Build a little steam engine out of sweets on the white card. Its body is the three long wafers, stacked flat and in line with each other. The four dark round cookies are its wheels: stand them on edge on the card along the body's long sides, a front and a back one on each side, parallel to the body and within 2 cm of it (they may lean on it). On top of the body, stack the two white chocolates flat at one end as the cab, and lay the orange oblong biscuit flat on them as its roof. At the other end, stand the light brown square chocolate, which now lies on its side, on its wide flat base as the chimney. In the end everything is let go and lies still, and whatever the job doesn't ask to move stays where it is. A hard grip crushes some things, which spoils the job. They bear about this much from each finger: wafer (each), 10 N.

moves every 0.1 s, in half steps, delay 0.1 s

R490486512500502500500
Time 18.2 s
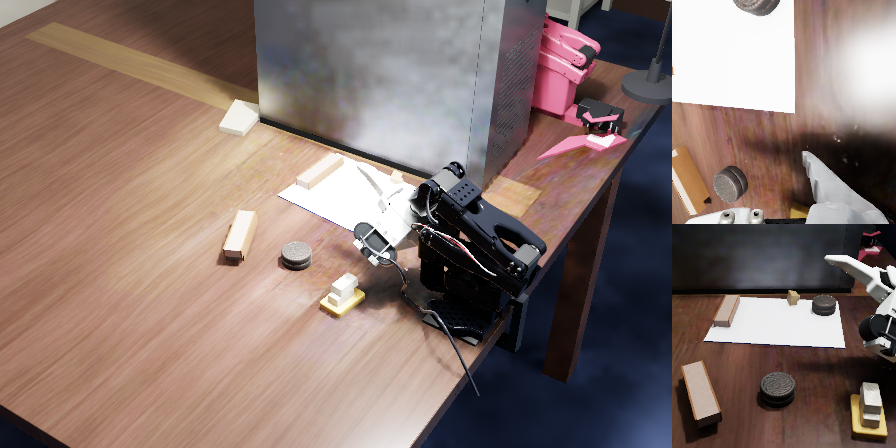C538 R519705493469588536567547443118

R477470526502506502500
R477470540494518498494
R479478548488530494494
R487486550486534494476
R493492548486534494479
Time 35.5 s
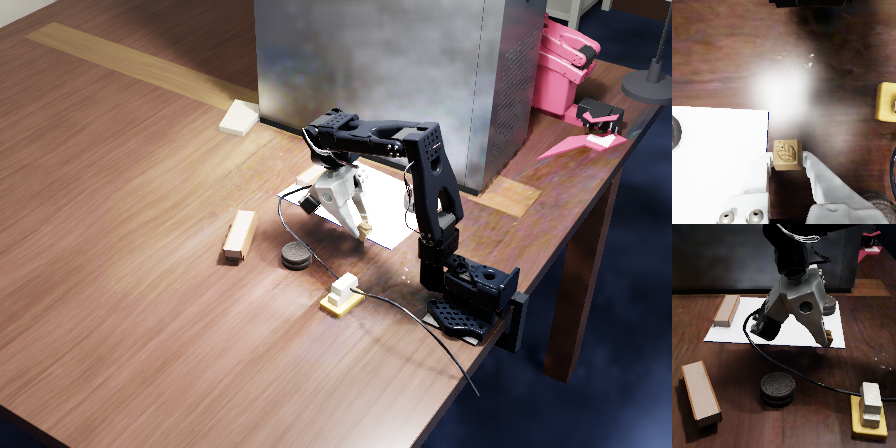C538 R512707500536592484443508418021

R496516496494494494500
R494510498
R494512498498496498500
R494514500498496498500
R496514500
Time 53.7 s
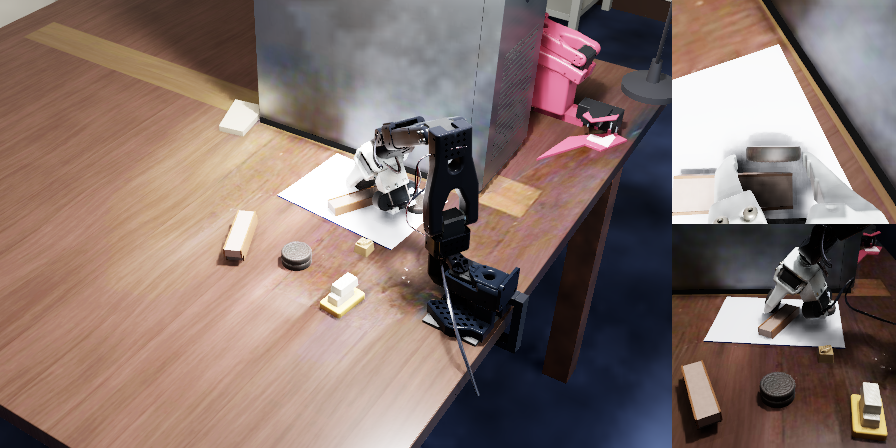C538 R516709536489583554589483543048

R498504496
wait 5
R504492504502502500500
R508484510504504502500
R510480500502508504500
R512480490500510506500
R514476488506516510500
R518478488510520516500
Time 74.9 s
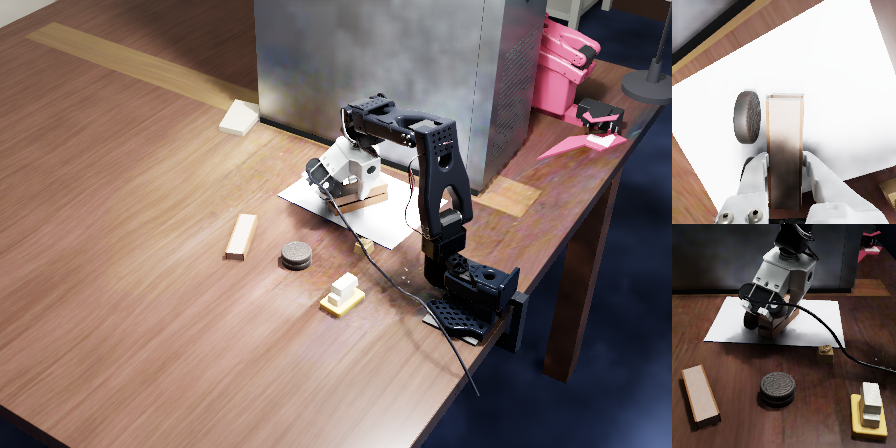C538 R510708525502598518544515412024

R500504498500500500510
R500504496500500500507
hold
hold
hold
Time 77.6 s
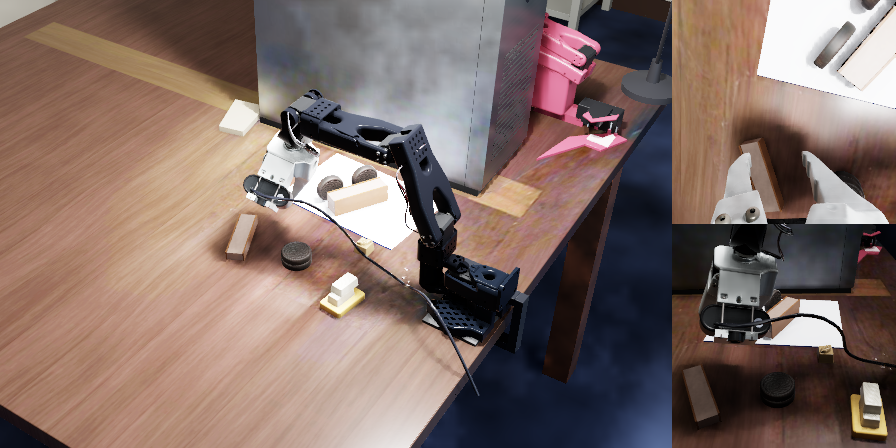C538 R482699512487597521590521461038

R465508471502472500500
R470508477502478500500
R482504488502488500500
R486506488500490500500
R486508488500490500500
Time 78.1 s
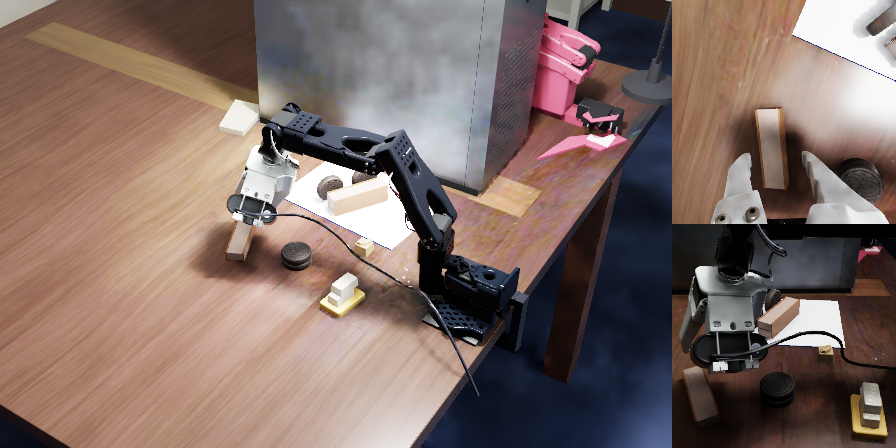C538 R475701507483596520595522478038

R488510490500492500500
R488508492502492500500
R488506492502492500500
R488506490502492500500
R488508492502492500500
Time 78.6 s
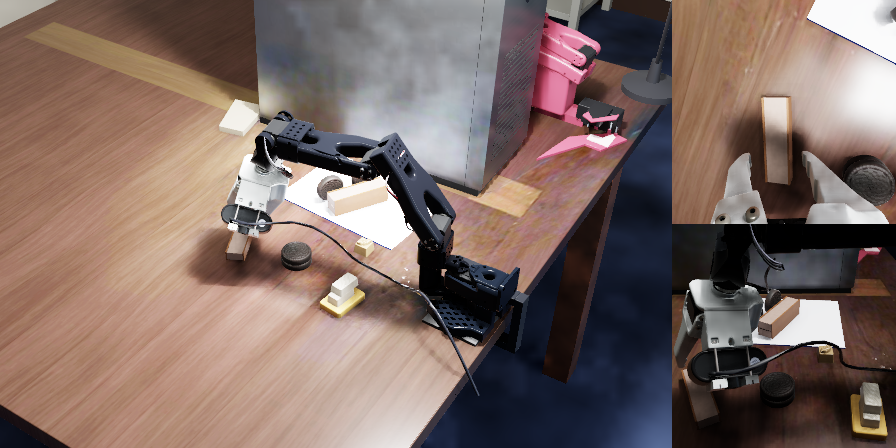C538 R472703504482596519596521483038

R492504494
R496502498
hold
hold
hold
hold
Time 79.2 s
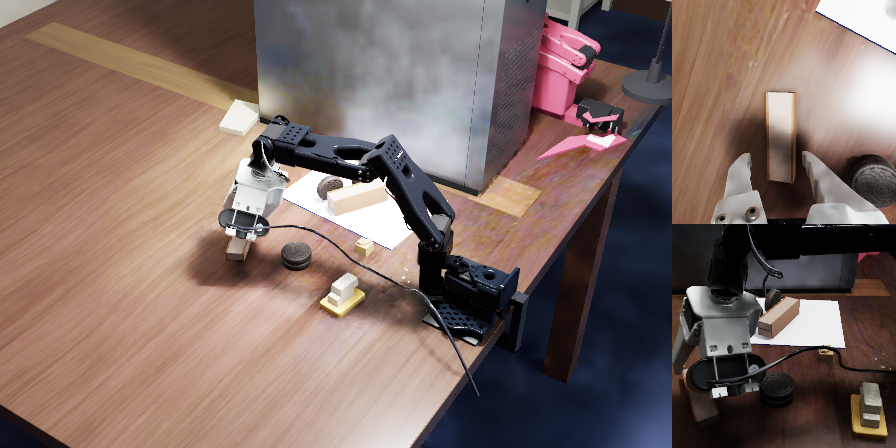C538 R471704503481596519597522486038

hold
hold
hold
R500514502498500496500
R500524506498502494500
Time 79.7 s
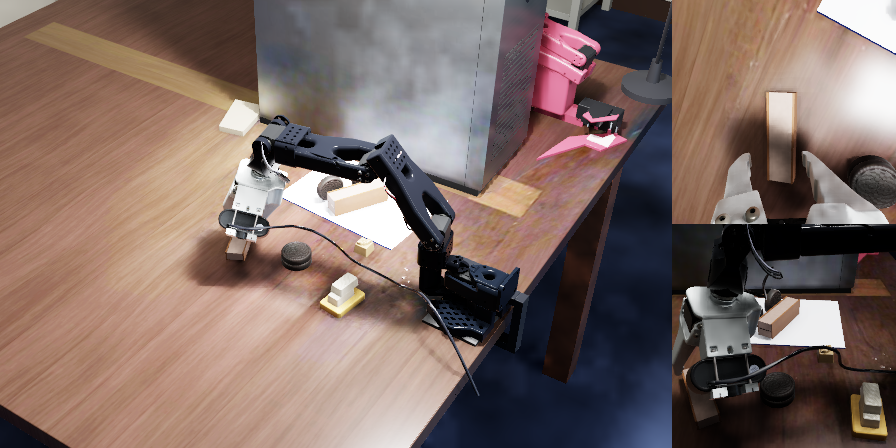C538 R471705504481596519597522486038

R504526506496502492500
R504520504496502494500
R500518504498502496500
R502516504
R502514504498502494500
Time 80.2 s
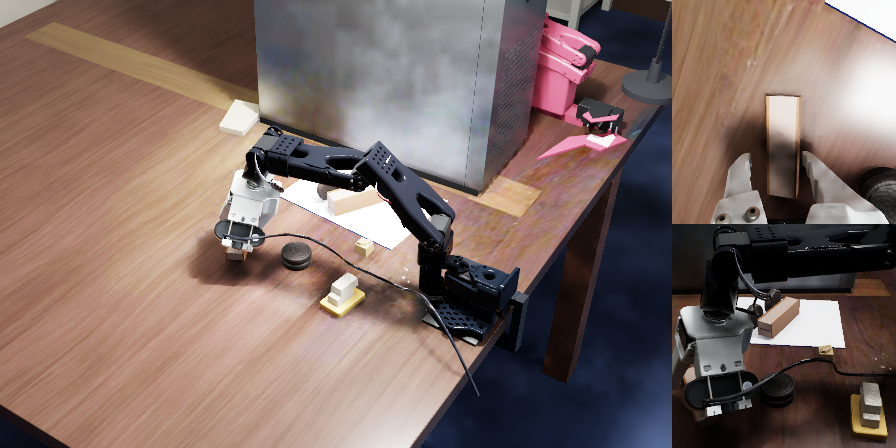C538 R469710504483597518597519487038

R502514504498502494500
R504512502
R506508502
R506508502
R504504504498502498495
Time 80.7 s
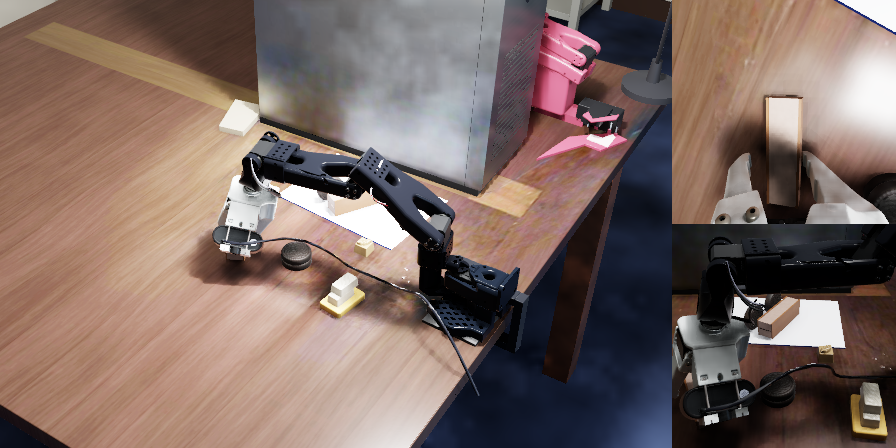C538 R469712504485597518598518486038

R504504502498502496495
R504504502498502498492
R506502502498502498492
R504500504500502498492
R506502502498502498492
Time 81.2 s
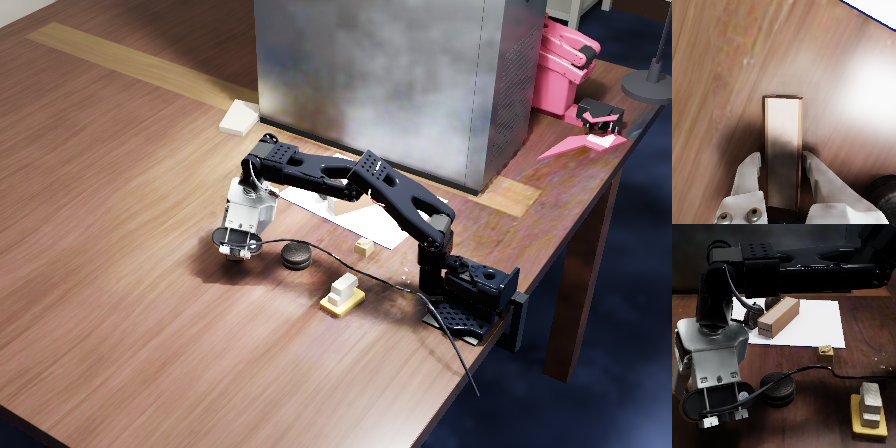C538 R469713504485597517598517486029

R506500502498502498492
R502498502500500500492
R500500502500500500494
R502500500500500500495
R502500500500500498495
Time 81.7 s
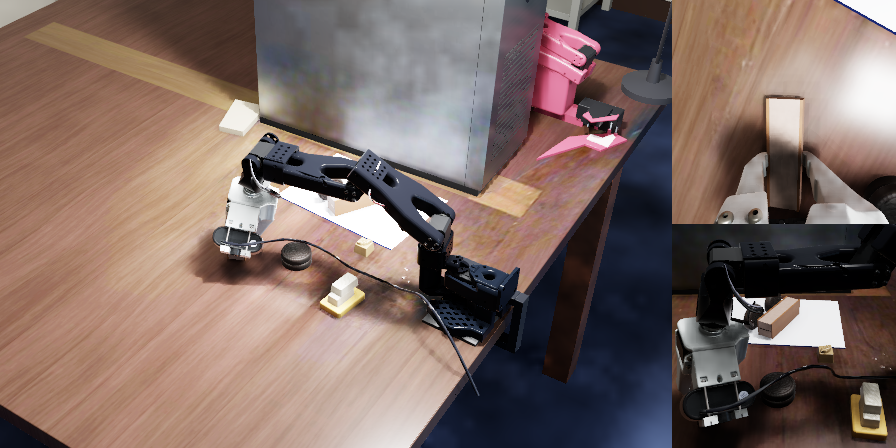C538 R469713504486597517598517486025

R500500500500500500506
hold
hold
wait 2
R504480504500504502500
R508460506500508504500
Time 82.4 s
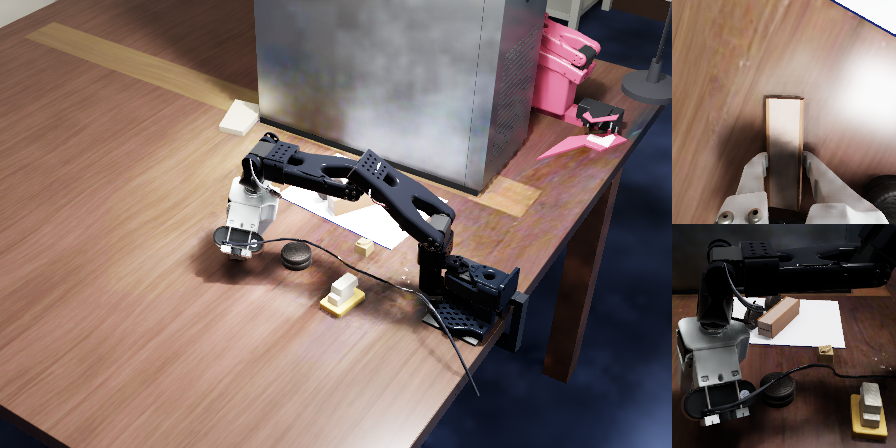C538 R469712505486598517598516486025

R520442520500520508500
R529434533502530510500
R543448537498536504500
R551466535496538500500
R553476533496540500500
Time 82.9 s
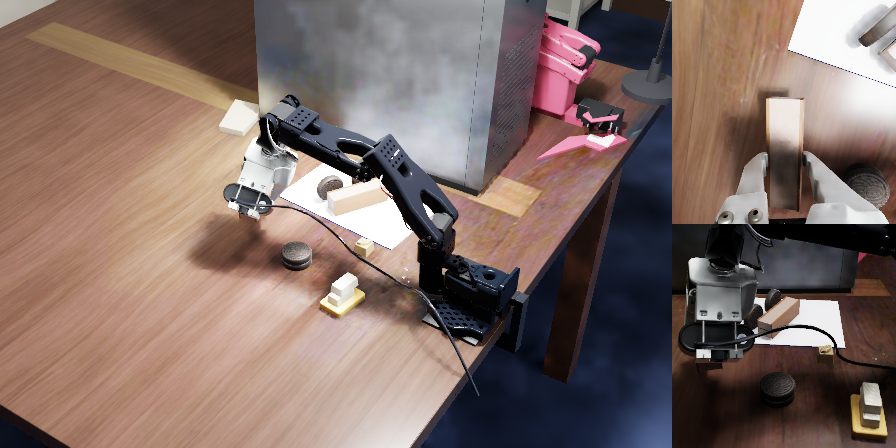C538 R476700511486597520592520466025

R551478531496538500500
R551480529496538500500
R553484527496538500500
R555490525496538500500
R555492523496538500500
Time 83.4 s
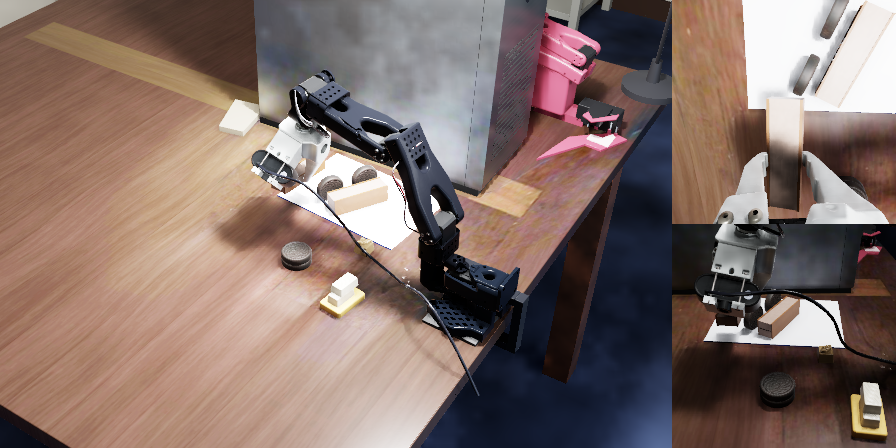C538 R490695519493598520575518436025

R556496521498538500500
R556498521498538500500
R554510515500534500500
R548518511502530502500
R540518507500524500500
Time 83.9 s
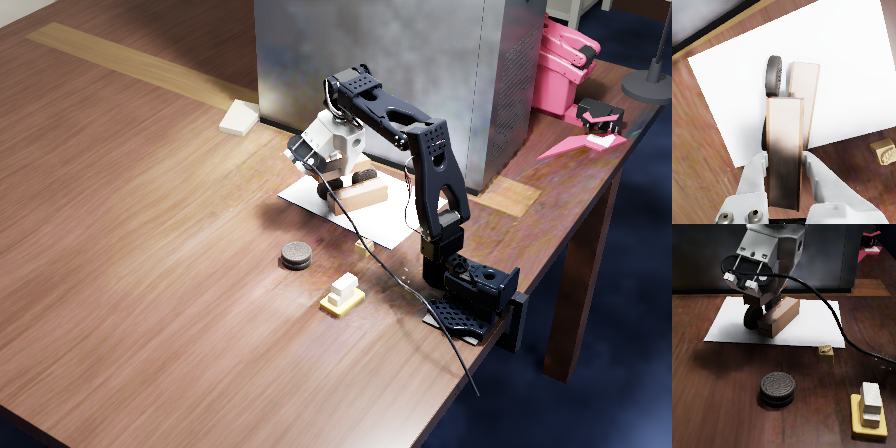C538 R505697524501599517551514415025

R522518506502514502500
R510522502502506502500
R506520500
R506514502
R504510502
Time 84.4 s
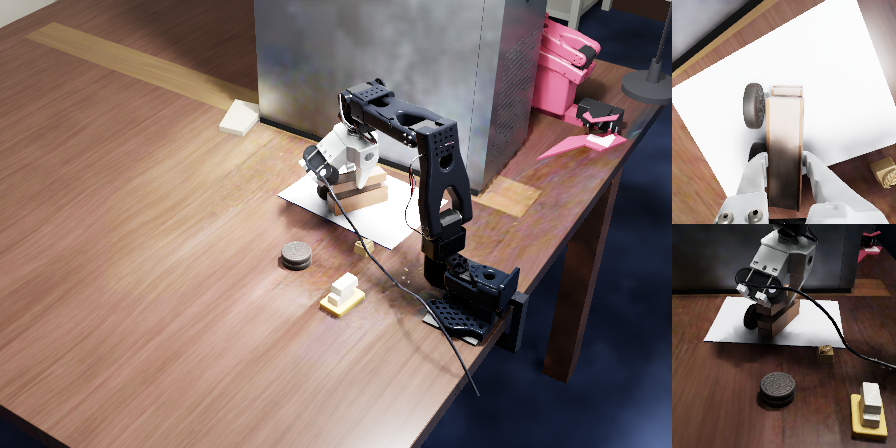C538 R509702525502599517543514411025

R500510500
R498512498500500500500
R498512498
R498514498500498500500
R498508498500500500514
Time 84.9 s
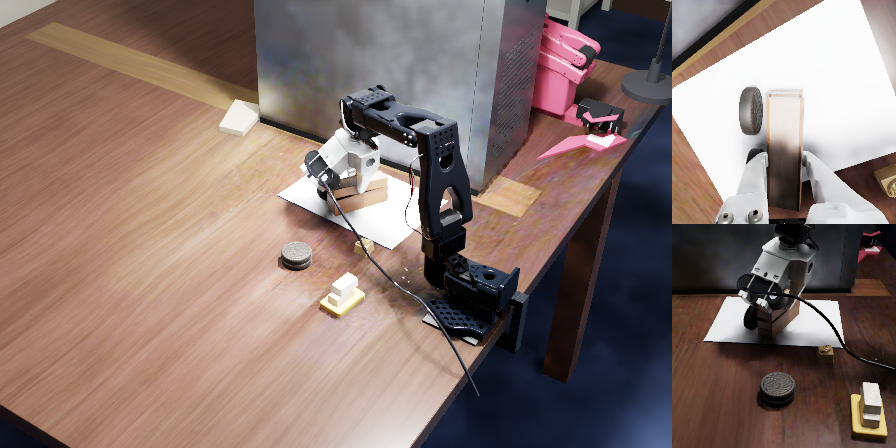C538 R510704525502598518543515411025

R498504498498500500510
R498502498500500500506
hold
hold
hold
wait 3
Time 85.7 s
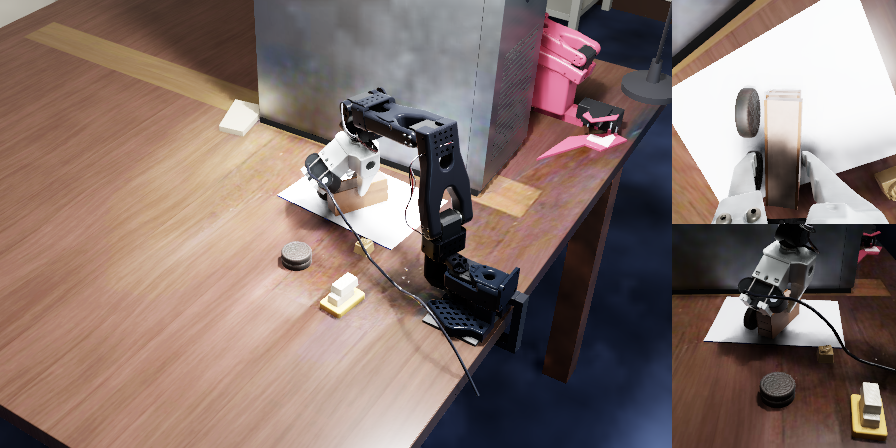C538 R510705525502598517543515411034

hold
R498496496
R500492494500498500500
R498476494500496500500
R494460494502492502500
R495460472498484498500
R497464452494476496500
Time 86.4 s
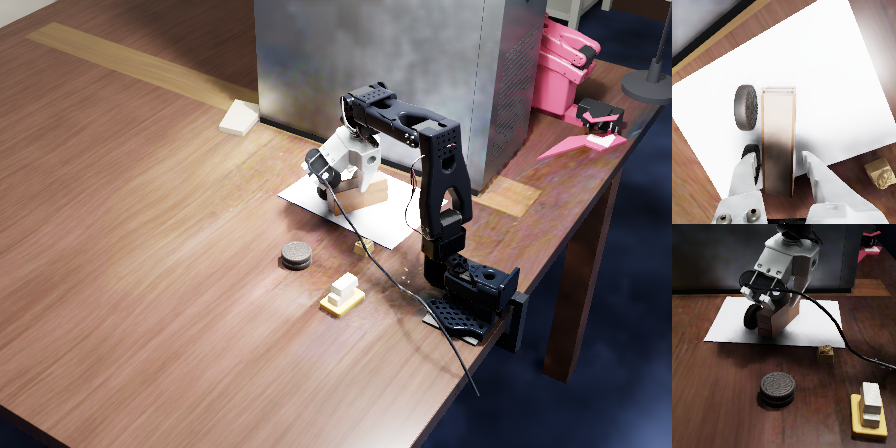C538 R510701523502599517544514411034

R499478444492470494500
R501490442494468494500
R503498442496468496500
R505502444496468496500
R507508452496470496500
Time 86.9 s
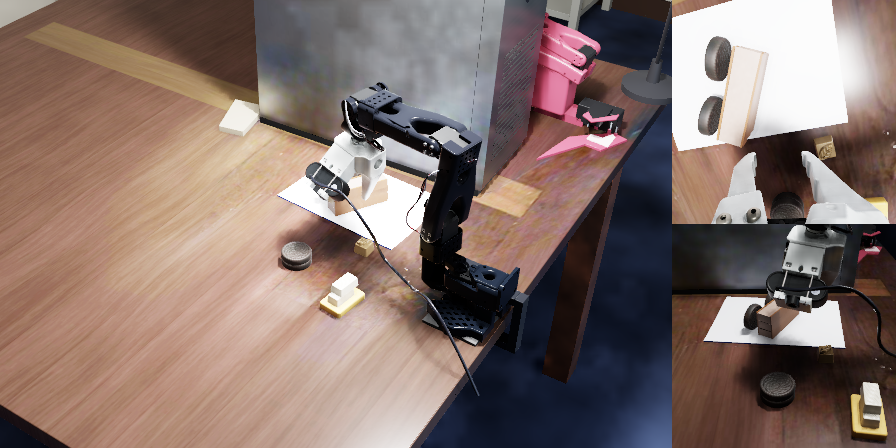C538 R510697509502599513566508425034

R507510460498476498500
R507508468498480498500
R502502482500486500500
R500506488500492500500
R500512490500492500500
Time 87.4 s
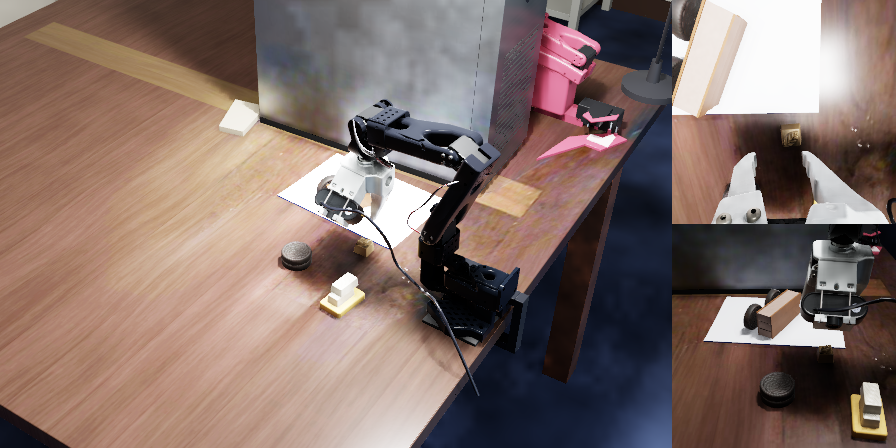C538 R512700500504599510577503437034

R502512490500492500500
R502510490500492500500
R500510492500492500500
R500510490500492500500
R502508492500492500500
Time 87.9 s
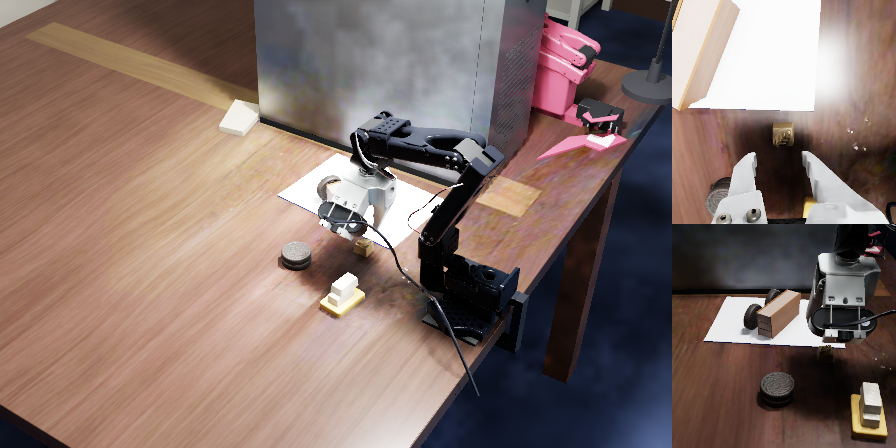C538 R512703498504599509580502441034

R500502496
hold
hold
hold
hold
R500514504
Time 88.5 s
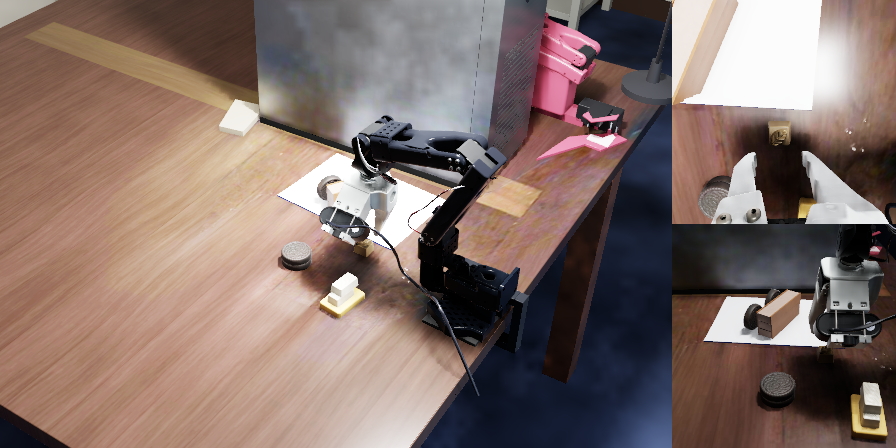C538 R513703497504599510582503443034

R500526506500500498500
R504526504
R502522504
R502518504
R502516502
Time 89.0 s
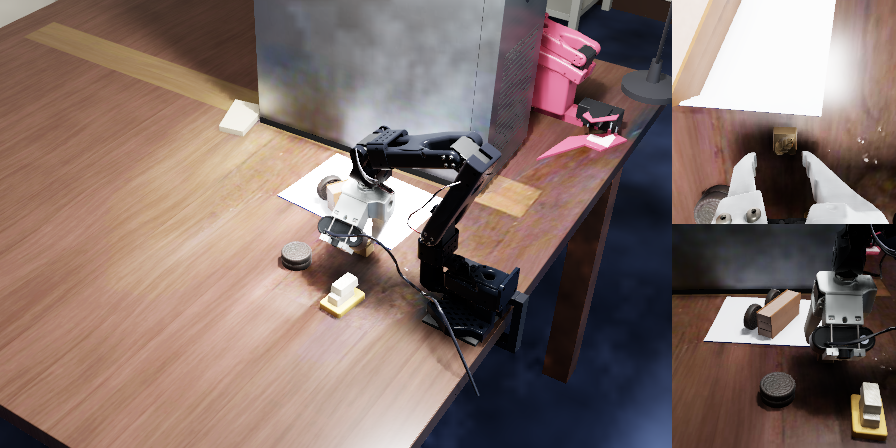C538 R512708498503599511583504444034

R502514502
R502516502
R502514502
R502512502
R502508502500502498495
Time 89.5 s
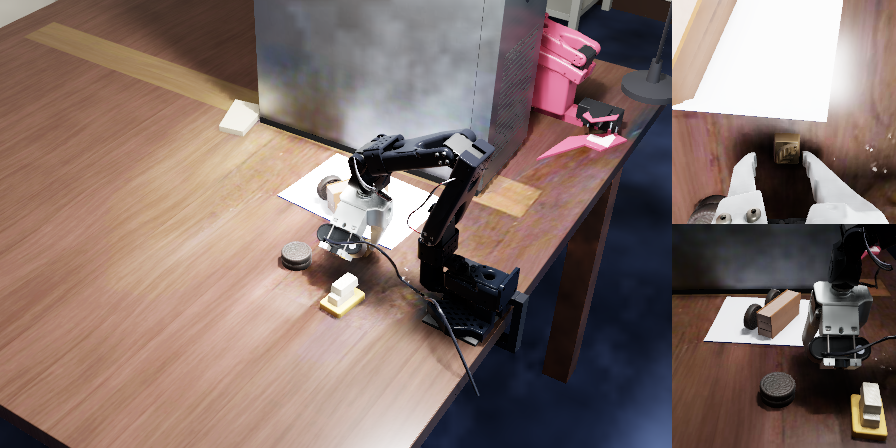C538 R511711499503599511583504445034

R504504500498502498495
R504502500498502498489
R504502502500504498489
R504502500498502498489
R502502500500502500489
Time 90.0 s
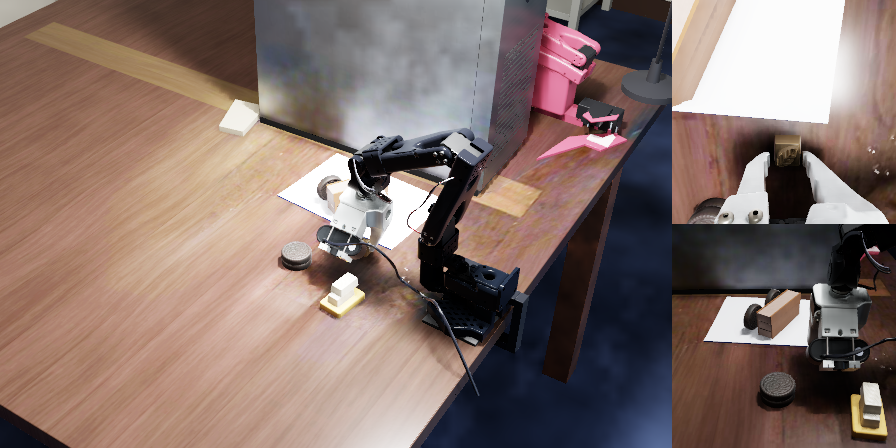C538 R511712499503599511583503444022

R502502500500502500489
R502502500500500500490
R502500500500500500495
R502500500500502498495
R500500500500500500495
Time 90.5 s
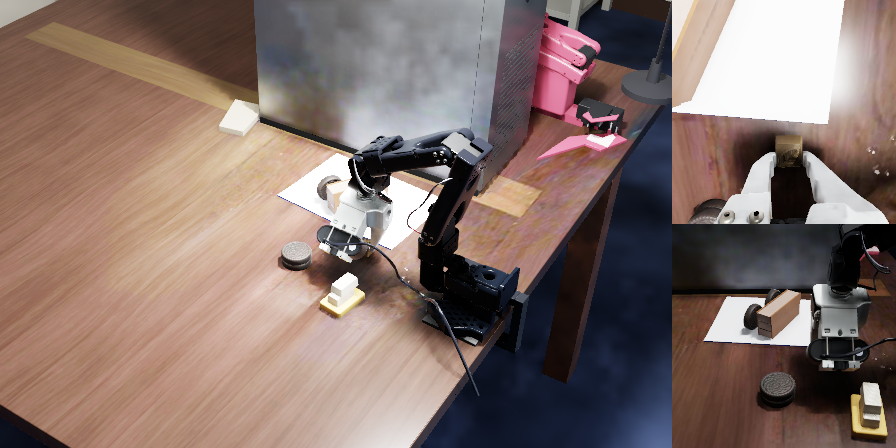C538 R511712499503599511583503444019

R500500500500500500505
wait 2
R498482502500504500500
R496462506502508502500
R490446514502514504500
R484434522502522506500
R481436532502528504500
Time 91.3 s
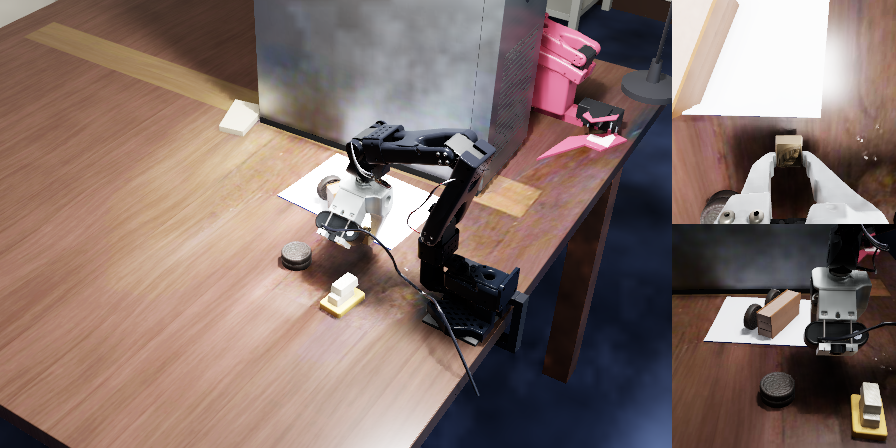C538 R511705500505599509579501438019

R479442540502530504500
R477454548502532504500
R479466552502532502500
R481480554504530506500
R479488556510528510500
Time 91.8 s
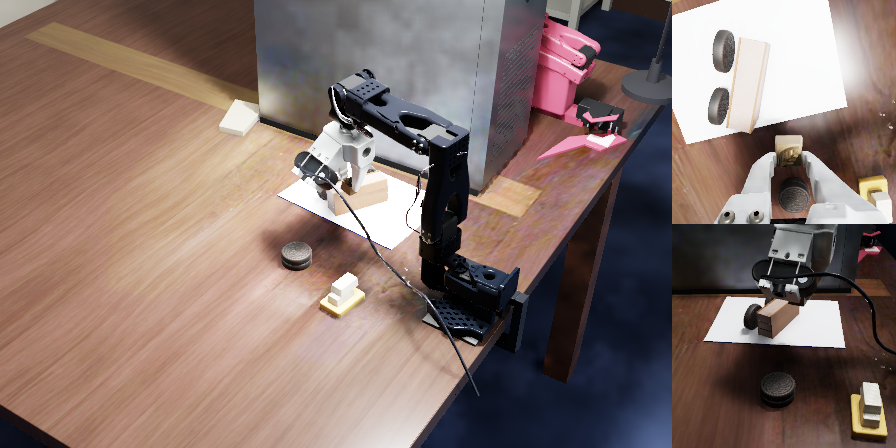C538 R506693512504599510558506419019

R485506548506524506500
R489518540500518500500
R491520530498514500500
R496520518498508498500
R498520508496504496500
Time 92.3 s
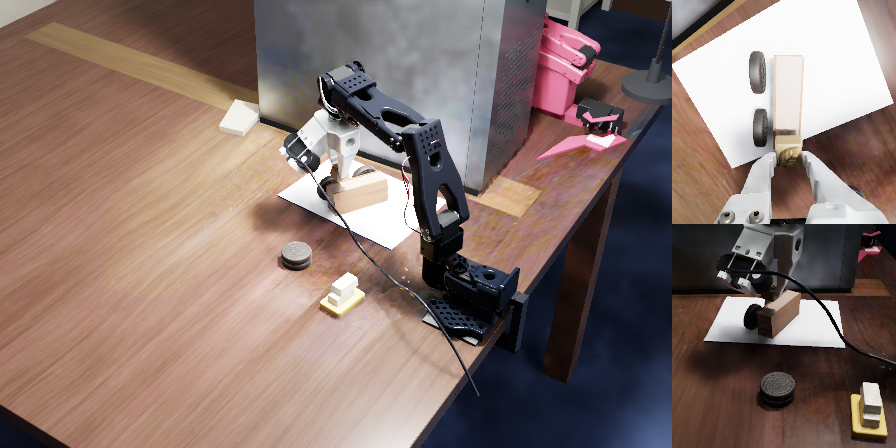C538 R503696522504599511543508410019

R496516506
R496510506500502500500
R496510502498500498500
R496510500
R496510500498498498500
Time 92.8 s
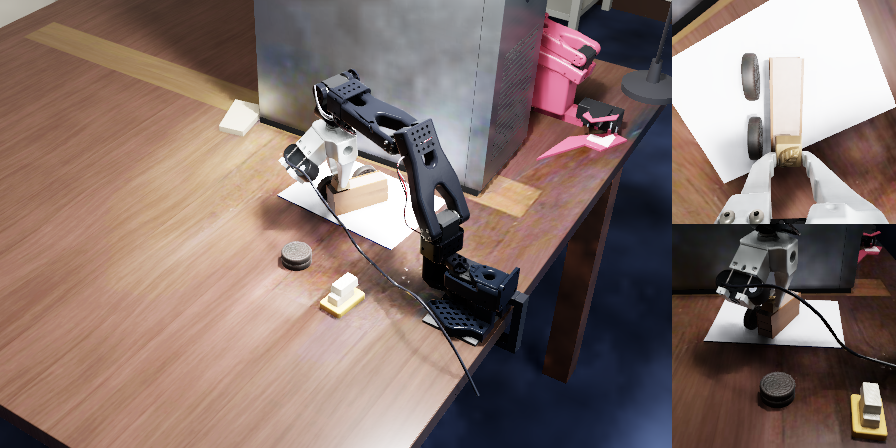C538 R503700522508599507542503409019

R496510498
R496508498
R496500500500498500514
R498500500500500500508
R496500498500500500505
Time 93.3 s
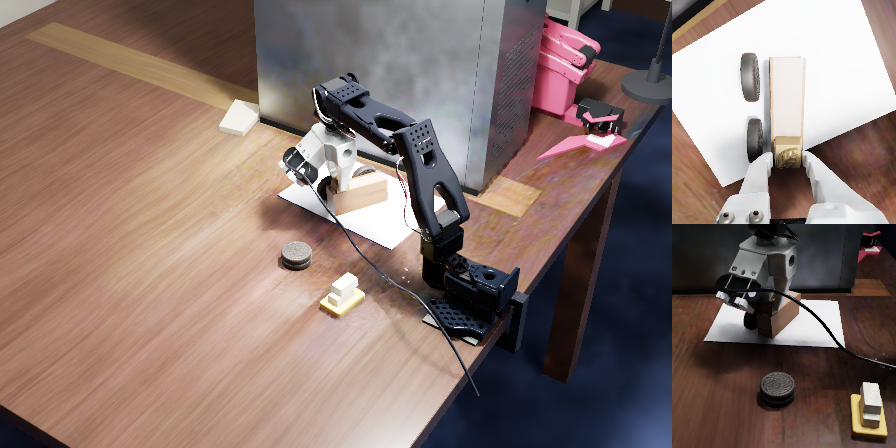C538 R503702522509599506542502409024

R496498500
R496498500
hold
hold
hold
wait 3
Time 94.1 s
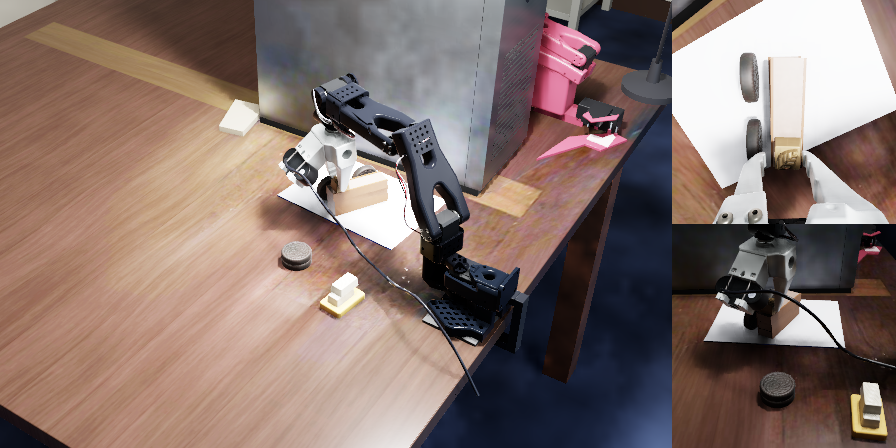C538 R503702522509599506542502409027

R500496498502498502500
R498490496
R496476490506496506500
R492466486510494508500
R485464466508490508500
R479468448504490506500
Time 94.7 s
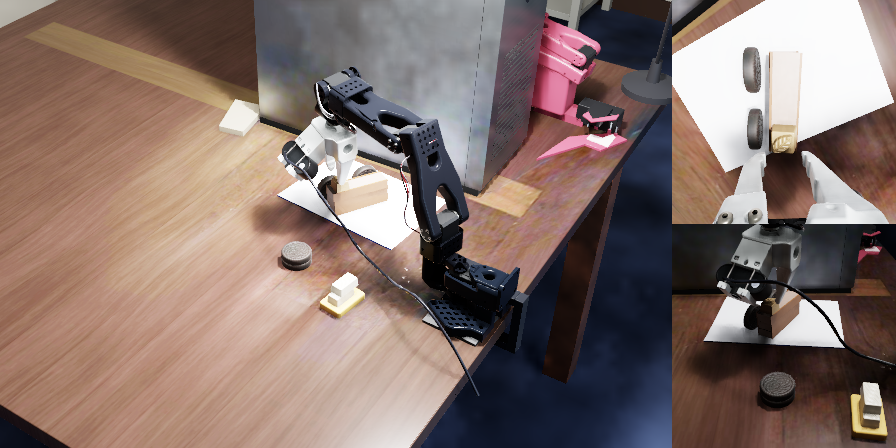C538 R502697520505599510544507411027

R483480460502492504500
R487488456500492502500
R487492438498490500500
R485490436498488502500
R493492434498488500500
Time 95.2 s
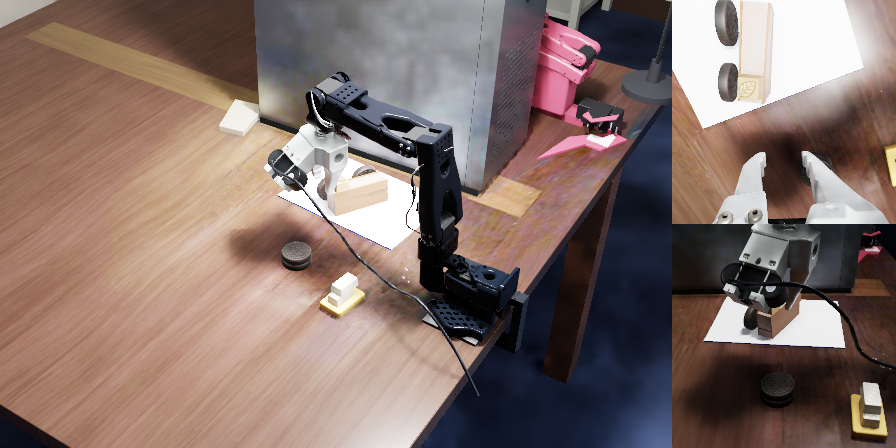C538 R497693507501599511550510414027

R500496428496488500500
R500498432498488500500
R508500432498484498500
R516504430496482498500
R515504434498484498500
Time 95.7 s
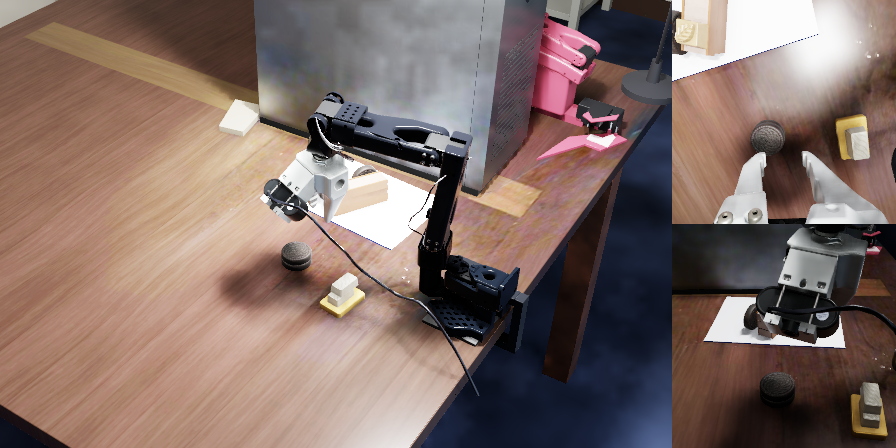C538 R497692489500600509559507420027

R519506444498482496500
R523508452498482494500
R521508462498484496500
R517506470500488496500
R512504478500492496500
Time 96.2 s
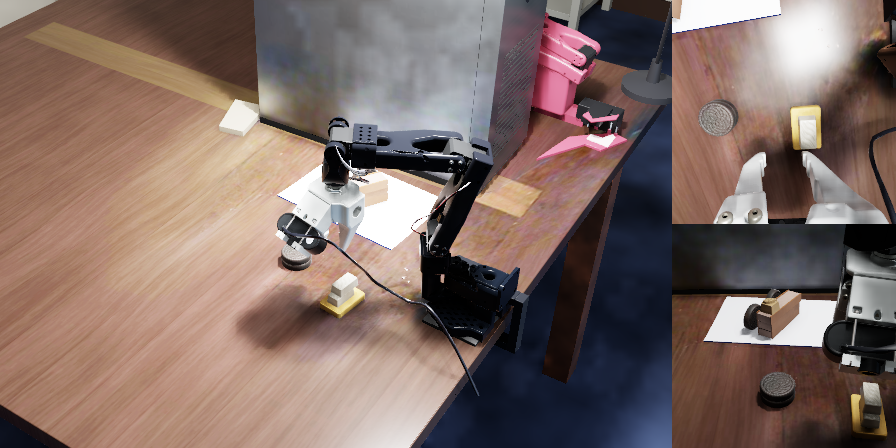C538 R502694477502600507569504428027

R510508484500490498500
R510512486500490498500
R510512488500492496500
R506510490500492498500
R508510490500492498500
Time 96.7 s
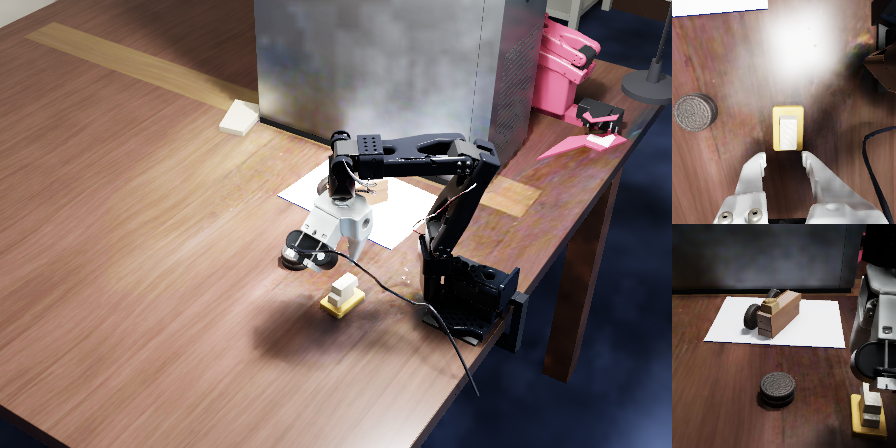C538 R504696473505600507574501433027

R506510490500492500500
R504508494500494500500
R502504496
hold
hold
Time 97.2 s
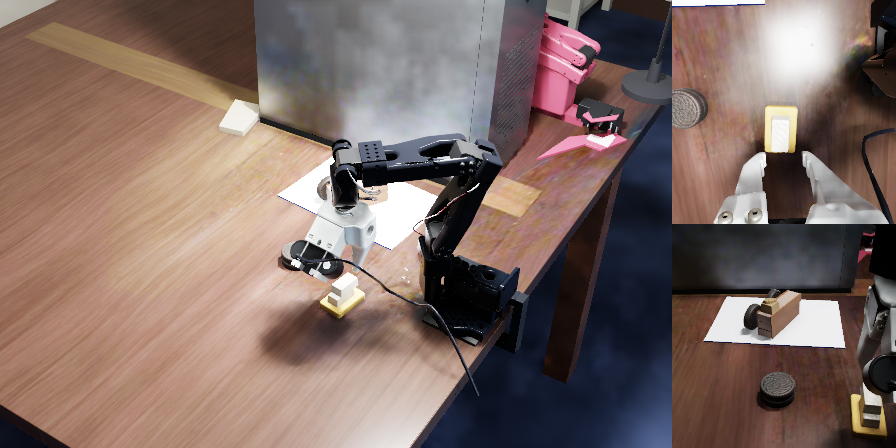C538 R505698471506600508577500436027

hold
hold
R500514504500502500500
R500526506500506498500
R502526508502506496500
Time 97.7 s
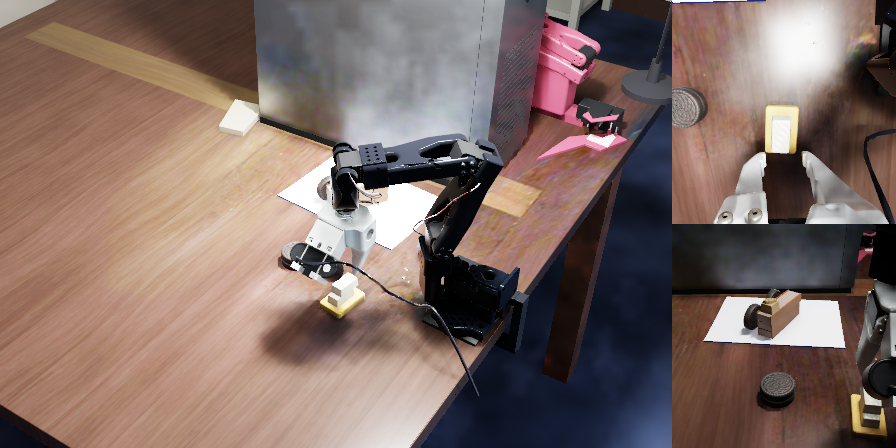C538 R505699471505600508577501436027

R502522508
R502518506
R502516504500504498500
R502514504
R502516506
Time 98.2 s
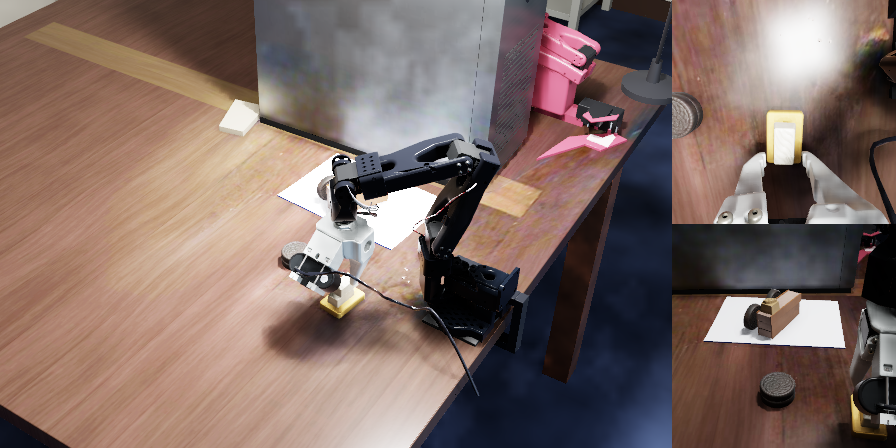C538 R504704472504600508576502435027

R502510504
R502508504
R502510504
R504508504500502496494
R504504502500502496494
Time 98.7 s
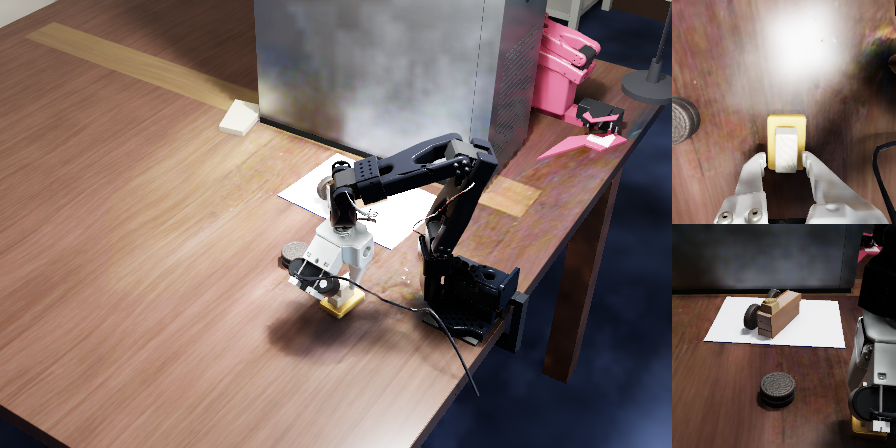C538 R504706473505600508575502434026

R502502502500502498488
R500502502500500498488
R500502502500500498489
R502502502500500498493
R502500502500502498494
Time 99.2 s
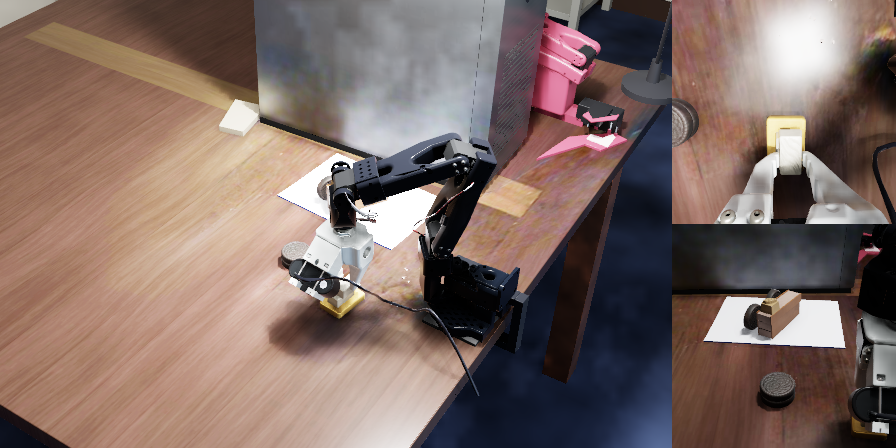C538 R504706473505600508575501434017

R502500502500502498494
R500500502500500500504
hold
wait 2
R496480502500504500500
R494458506500508502500
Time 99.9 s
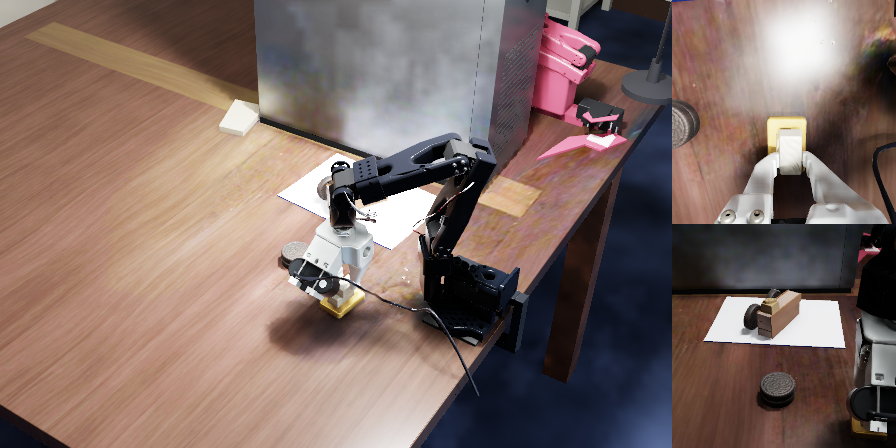C538 R505706473506599508574501433017

R483446528500512504500
R477444548498516502500
R479458560500518506500
R483472564502516510500
R489476566504516510500
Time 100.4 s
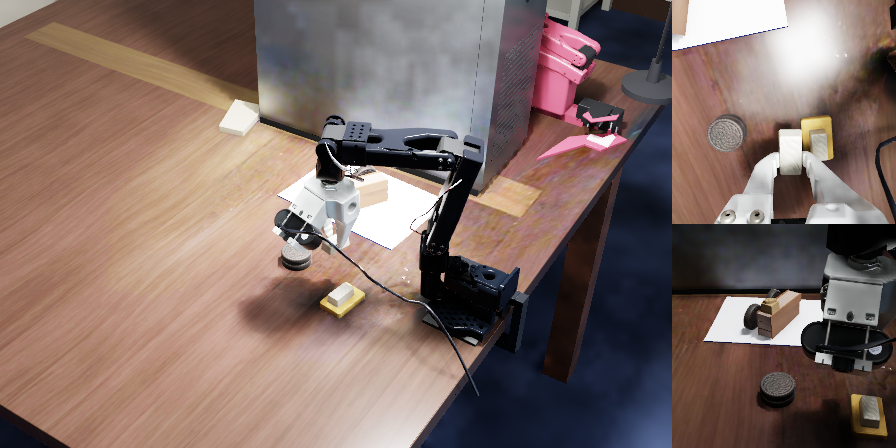C538 R501695483505600507565502424017

R494482568504514508500
R502486568504512506500
R504488570506512506500
R510490568506510504500
R516494568506508502500
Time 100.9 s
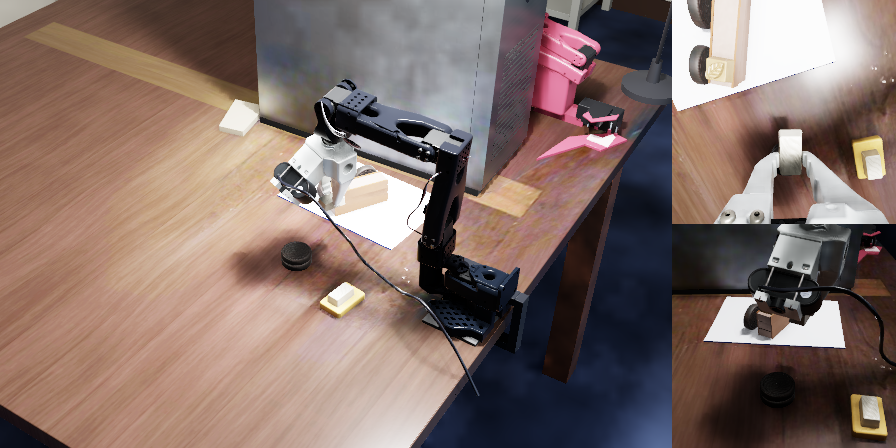C538 R500691501500599511556509417017

R518494570506510502500
R511496542506506502500
R517500538504504500500
R529502553504506500500
R535504563506510500500
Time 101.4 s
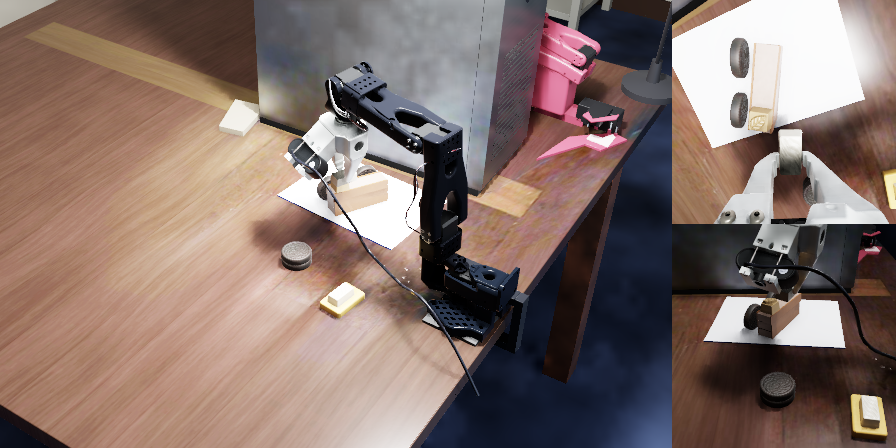C538 R505692515502599513551511414017

R535510553502508496500
R531514543498508496500
R527514533496508496500
R518508520
R510512512496502498500
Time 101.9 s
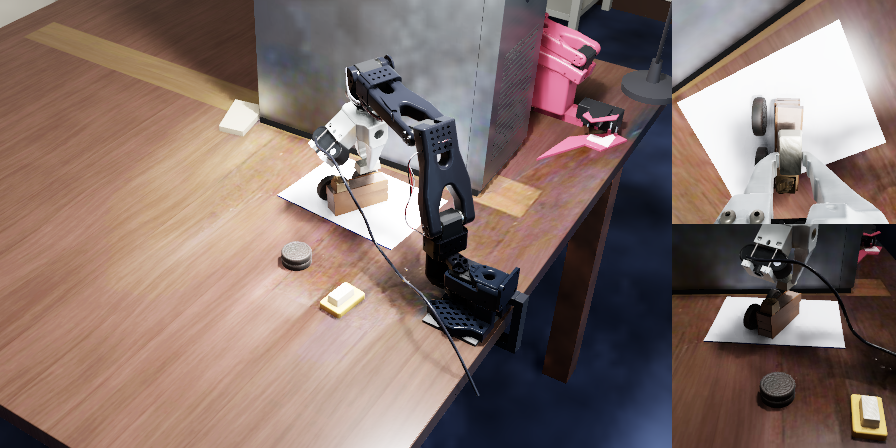C538 R513695527506599512544508411017

R506516508494502496500
R504516506494502496500
R502512504496502498500
R502504502
R500504500500500500500
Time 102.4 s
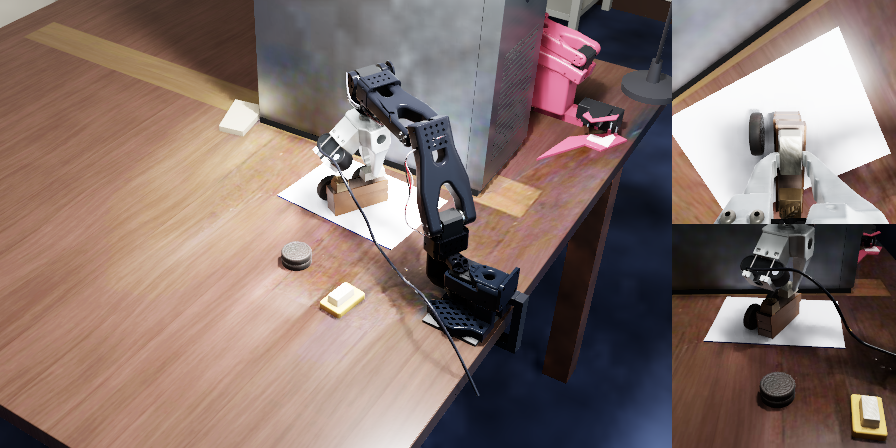C538 R515700528509599507542502409017

R498508500500498500500
R496510500498498498500
R496512500
R496506500500498500514
R496500500502496500508
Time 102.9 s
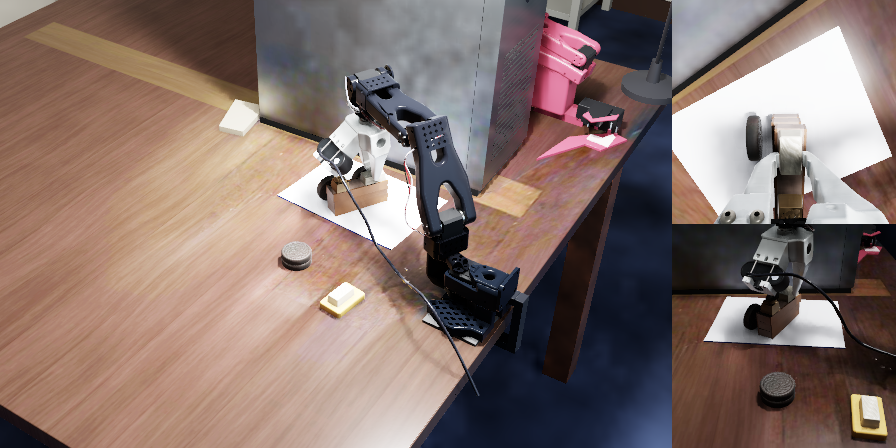C538 R515702529510599505542500409018

hold
R496498500
R496496500
R496496500
R498496502
hold
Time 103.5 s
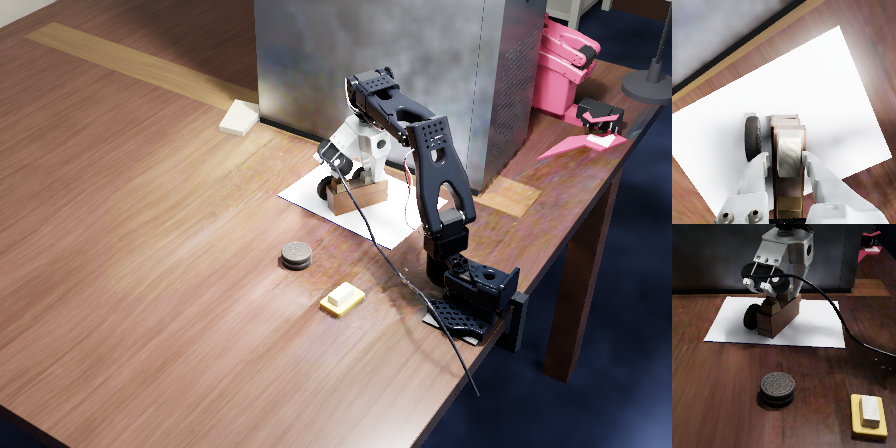C538 R515702528510599505542500409024

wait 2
R500496498
R498492496502500502500
R494476490506498504500
R488466486508494506500
R473464469508492506500
R461470453506492506500
